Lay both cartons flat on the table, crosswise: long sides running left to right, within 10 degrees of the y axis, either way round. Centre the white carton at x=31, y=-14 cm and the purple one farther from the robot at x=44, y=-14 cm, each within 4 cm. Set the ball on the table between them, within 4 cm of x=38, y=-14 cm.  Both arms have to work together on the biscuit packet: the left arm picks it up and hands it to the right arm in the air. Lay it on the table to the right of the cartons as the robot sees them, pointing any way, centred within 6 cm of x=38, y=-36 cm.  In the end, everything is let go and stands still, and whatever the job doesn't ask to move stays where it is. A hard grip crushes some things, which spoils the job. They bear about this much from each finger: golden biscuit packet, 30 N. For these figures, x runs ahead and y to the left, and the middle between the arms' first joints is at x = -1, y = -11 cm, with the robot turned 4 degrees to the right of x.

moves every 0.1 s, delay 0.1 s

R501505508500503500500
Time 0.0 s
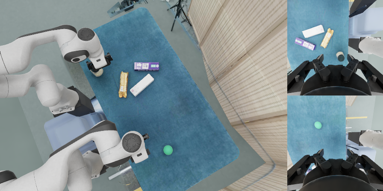C576 R492757250500600502409501458085e385675198 L438760360499600499410499456085e331675311

R501510516500505500500
R502517526500508500500
R502519529500509500500
R503519529500509500500
R503518529500510500500
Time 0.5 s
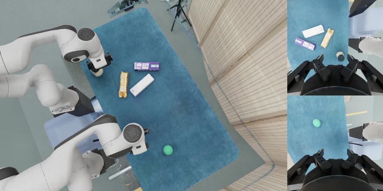C576 R492763260501600502405501469085e390672202 L438760360499600499410499456085e331675311

R503518530500510500500
R503518530500509500500
R503518530500509500500
R503518529500510500500
R503518530500510500500
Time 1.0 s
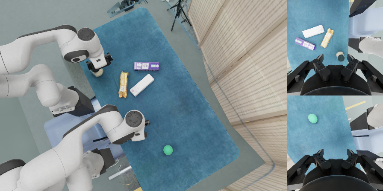C576 R493773274501600502401501487085e400668210 L438760360499600499410499456085e331675311

R503518530500509500500
R503518530500509500500
R503518529500510501500
R503518529500510500500
R504518529499509500500
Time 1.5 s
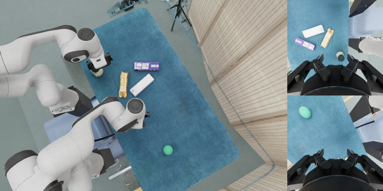C576 R493782289500600502400500505085e412667219 L438760360499600499410499456085e331675311

R504519529499509500500
R504519529499509500500
R505518529500509500500
R504518528500510500500
R504518529500510500500
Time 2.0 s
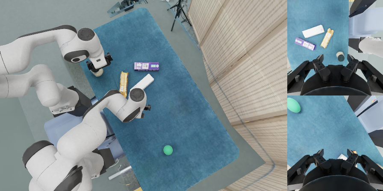C576 R494791304500600501402500522085e427668228 L438760360499600499410499456085e331675311

R504519529499509499500
R503519530499509499500
R503518530500509500500
R504518529500509500500
R504518529500509500500
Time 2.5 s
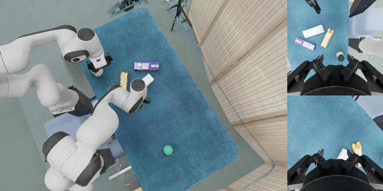C576 R495801319500600501408500539085e440674236 L438760360499600499410499456085e331675311

R503519530499510500500
R503519530500510500500
R505519529499509499500
R504518528499509499500
R504518529499509500500
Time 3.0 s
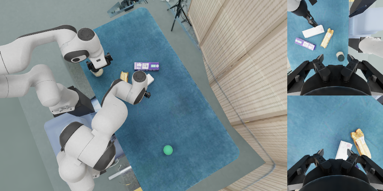C576 R496810333500600500416500554085e451682246 L438760360499600499410499456085e331675311

R504519529500509500500
R504512517500506500500
R503510515500505500500
R502508516500506500500
R502512520499506500500e497514521
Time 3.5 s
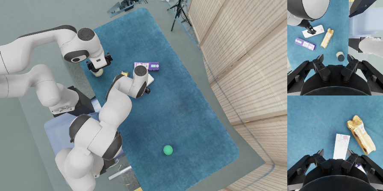C576 R497817344500600501424500565085e455689255 L438760360499600499410499456085e331675311

R501510511499503500500e493509518
R501505508500502500500
R502503508500503500500
R503507508500503500500
R501507509500502500500
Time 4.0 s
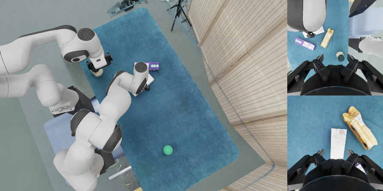C576 R498821350500600500429500570085e453693262 L438760360499600499410499456085e331675311

R501505507500502500500e491505512
R502504507500502499500e489504513
R500505508500502500500
R500505507
R504503502
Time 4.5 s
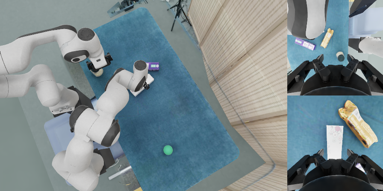C576 R497823354500600500431500572085e451696266 L438760360499600499410499456085e331675311

R502501501e496501504
Re495500504
hold
hold
hold
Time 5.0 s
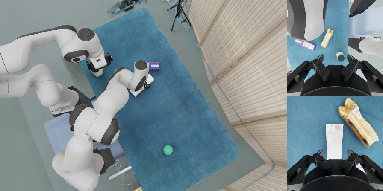C576 R498824354500600500431500573085e451696267 L438760360499600499410499456085e331675311

hold
hold
hold
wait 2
R501507499500501500500
R501515498500502500500
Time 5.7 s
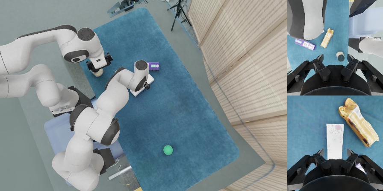C576 R498824354500600500431500573085e451697267 L438760360499600499410499456085e331675311

R501520499
R500520500e495510512
R500510501500500499460e491506511
R499504502500500499460
R500500502500500500460
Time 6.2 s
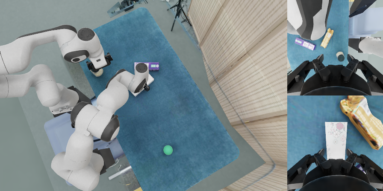C576 R498831353500600500432500574076e450700271 L438760360499600499410499456085e331675311

R502500499500500501460
R501499499500500500460
R500498501501500500460e491499504
R500489500501500500460e488494502
R499480500500500500460
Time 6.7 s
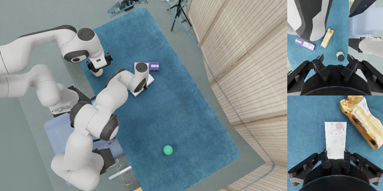C576 R499830354500600500432500574051e448698270 L438760360499600499410499456085e331675311

R494468493500500500460
R492463487
R490471484
R490481486
R495494493
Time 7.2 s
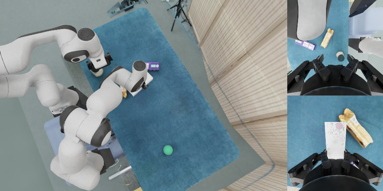C576 R495816350500600500432500573051e443690265 L438760360499600499410499456085e331675311

R499499498e494498501
Re495500503
hold
hold
hold
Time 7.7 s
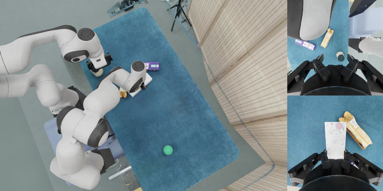C576 R494815348500600500432500574051e441689264 L438760360499600499410499456085e331675311

hold
hold
hold
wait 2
R496495494500496500490
R491490489500492500490
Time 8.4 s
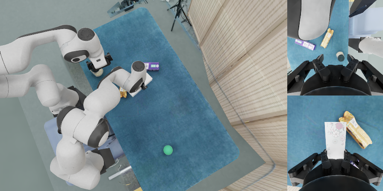C576 R494815348500600500431500573051e441688263 L438760360499600499410499456085e332674311

R484484480500486500490 L503508502499502499500
R481482475500482500490 L506515503498503499500
R480487472500481500490 L511527505496505498500
R482491473500481500490 L514531506495507498500
R481496474500481499490 L515532506495507498500
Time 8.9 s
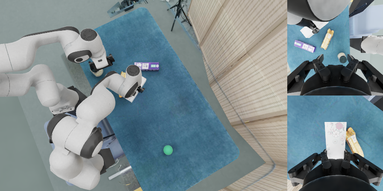C576 R487808338500600500413500550051e437680254 L441767362500600495408499462085e336672314

R481498474500481499490 L514531507495506498500
R481499473500481500490 L515530506495506498500
R481499473500481500490 L514531506495507498500
R482498474501481500490 L514531506495507498500
R480499474501481499490 L515530506495507498500
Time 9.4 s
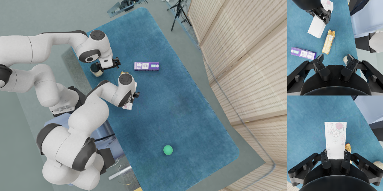C576 R477808326500600500401500517051e432674244 L447784365502599487404498474085e351668324

R481499474500481500490 L515530507495507498500
R481499474500481500490 L515531507495506498500
R482499474500481500490 L515531507495506498500
R481499473500481499490 L515531507495507499500
R481501473500481499490 L515531507495507499500
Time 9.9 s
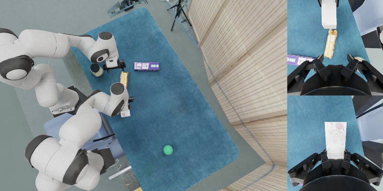C576 R467808313500600500402500481051e427670234 L453800368503598478401499486085e371667333

R481501475501481500490 L516531506495507499500
R483512477501483500490 L515530507495506499500
R485521480500486500490 L515530507495506499500
R491531489500492500490 L515530507495507499500
R497531497 L513528506495506500500
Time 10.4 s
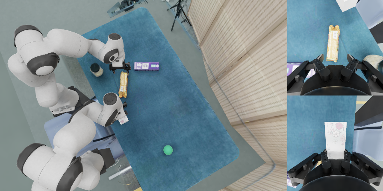C576 R459813301500600500412500453051e424668229 L460816372500595470400500498085e391673340

R501522501 L509518504496504500500
R500517500 L505506502
R500513501
R500515500 L500498499
R500513501
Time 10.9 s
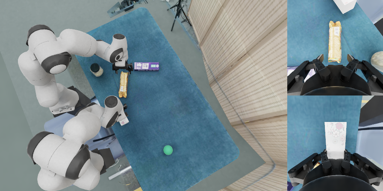C576 R459825301500600500412500452051e429672239 L463822373499594466400500503085e400677344

R499508501
R499506500
R499507500
R499508500
R499508501
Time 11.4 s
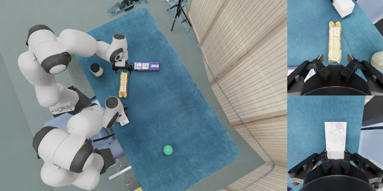C576 R459829301500600500412500452051e431673244 L463822373499594466400500503085e400677344

R499505501
R500503501
R500501500500499500534
R499500500500499500534
R499500500500500500534
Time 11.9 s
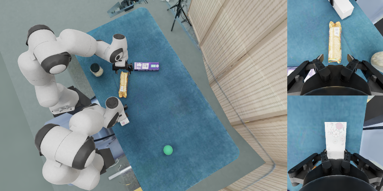C576 R459831301500600500413500451059e432674246 L463822373499594466400500503085e400677344

R499500500500500500526
R499500499500500500516
R499500499500500500507
hold
hold
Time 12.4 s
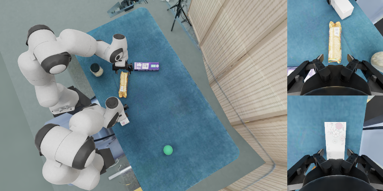C576 R458831301500600500413500451085e431674244 L463822373499594466400500503085e401678344

hold
R500492500 L500506495
R500486500 L500512489
R500477499 L500520483
R500477498 L500521483
R501480498 L501517485
R502484498 L501511490
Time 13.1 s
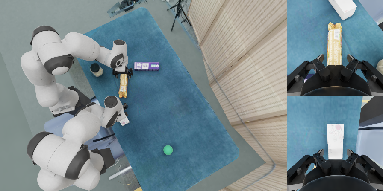C576 R459822301500600501413500451085e428671237 L463829366499594465400500503085e404679343

R502487498 L501507494
R502489497 L500506496
R502491497 L500506496
R502493498 L500506496
R502493498 L501504498
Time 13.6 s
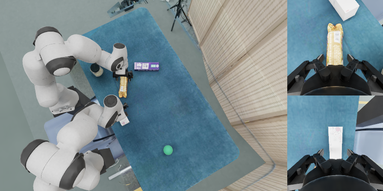C576 R459816300500600501412500452085e425669230 L463832362499594465400500503085e406680343

R502493498
R502493498
R502494498
R501497499
hold
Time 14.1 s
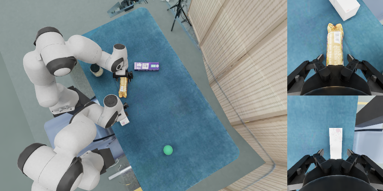C576 R460813300500600501412500452085e424668228 L463832362499594465400500503085e406680343

hold
hold
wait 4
L500500500500500500473
L500500500500500500473
L500500500500500500477
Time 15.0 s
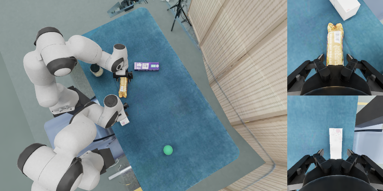C576 R460813300500600500413500451085e424668227 L463833362499594466400500503071e406681343

L500500500500500500487
L501500500
hold
L500490499
L500479499
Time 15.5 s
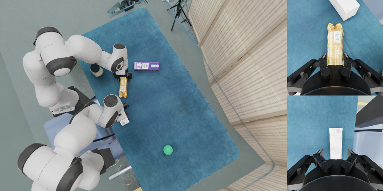C576 R460813300500600500413500451085e424668228 L463832363499594465400500503058e405680342

L501462492
L501454487
L501462484
L501474487
L499490495
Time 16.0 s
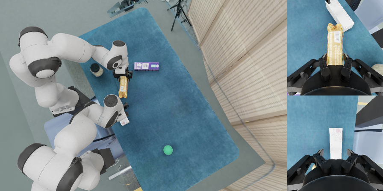C576 R460813300500600500413500451085e424668228 L465815357499594465400501503058e393673338

L498497499
L498499501
L498499501
L499498501
L499498501
L499498501
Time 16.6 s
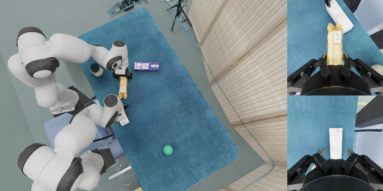C576 R460813300500600500413500451085e424668228 L465814356499594466400500503058e392672337

hold
hold
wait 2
R505495499502500501500 L502498493500497500500
R510489499503500502500 L504497486500495500500
R517480498506500503500 L507494476500492499500
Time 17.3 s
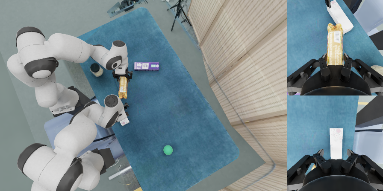C576 R462811300499600502413500452085e424668225 L465813354500594465400500500058e390672336

R519475497507500504500 L508493471500489499500
R521474497508500505500 L508492469501489500500
R521475497508500505500 L508492469501489500500
R522475499508500505500 L509493469500489500500
R521475498508499505500 L509493470500489499500
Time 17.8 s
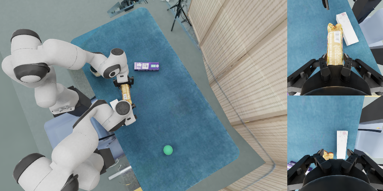C576 R474799299492598516412500452085e422667216 L470809339506594466402499480058e385670332

R521475498508499505500 L508493470500489499500
R521475498508500504500 L509492469500488499500
R511485499505500503500 L505495481500493500500
R509487499504500503500 L505496485500495500500
R509488499504500502500 L505496487500493500500
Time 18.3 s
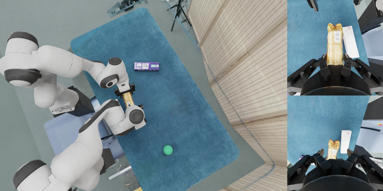C576 R482789298486596525412500452085e422667210 L473806327511594468406500466058e381669328

R515483499505500502500 L506495481500493499500
R508489498503499502500 L503497486500496499500
R500497500 L502499492500497500500
R498501501 L503498493500496500500
L504497490500496500500
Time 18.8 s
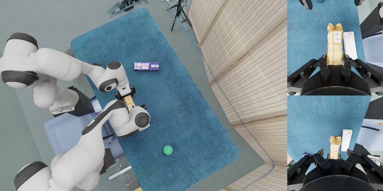C576 R486785298483594529413500451085e422667209 L474804321514594469410500457058e380668327

L503498490
L502499494500498499500
L503498494500497499500
L502498492500497500500
L502498493500498500500
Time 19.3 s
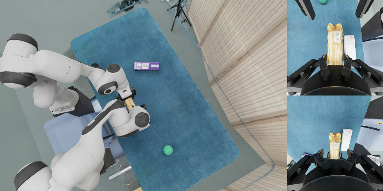C576 R486785298483594530413500451085e422667209 L476803317516594470412500453058e380668326

L501500497
hold
hold
hold
hold
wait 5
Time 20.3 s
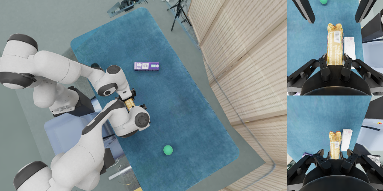C576 R486785298483594530413500451085e423667210 L476803316517594470412500452058e379668326

R498510503
R496520506
R495528509
R496525510
R497519508
R499509504
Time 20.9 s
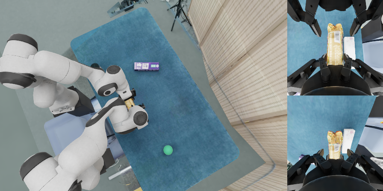C576 R484795301483594529413500451085e426667217 L476803316517594470412500452058e380668326

R499508504
R499508504
R498511505
R499509504
R500505504
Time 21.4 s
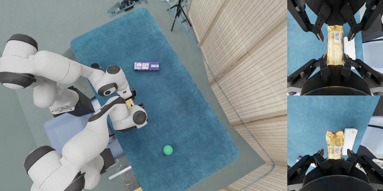C576 R483801303483594529413500451085e428668223 L476803316517594470412500452058e380668326

R500505503
R499507503
R499506504
R499503503501500500475
R500501502501500500475
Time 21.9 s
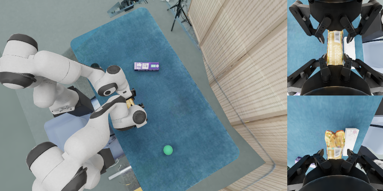C576 R483803303483594530413500451083e429668226 L476803316517594470412500452058e380668326

R500500501500500500479
R500500500500500500489
hold
hold
hold
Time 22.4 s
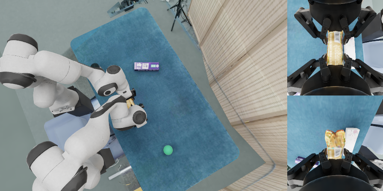C576 R483804304483594530413500451060e429668226 L476803316517594470412500452058e380668326

hold
L500499500500500500527
L500499500500500500527
L500498500500500500523
L499499500500499500514
R503502494 L498491503500499500505
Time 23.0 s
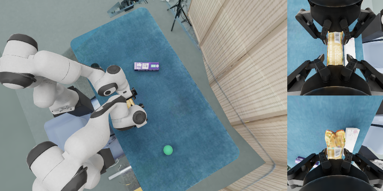C576 R483804304483594530413500451060e429668226 L476802316517594470413500451085e378668326

R506504488 L496484505
R512507479 L494474510
R514508474 L493469514
R515509472 L497476522502496502500
R514510473 L502484528503492503500
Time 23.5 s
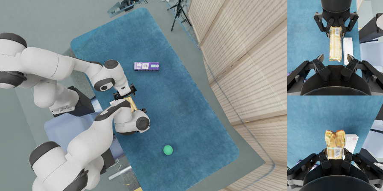C576 R488806295484594530413500451060e431668225 L475791320518594470413500450085e370667326

R514510474 L509501532504489503500
R514510474 L513510531504488503500
R515510473 L515517530504488503500
R515509473 L515517530504488503500
R515510474 L515515530503488503500
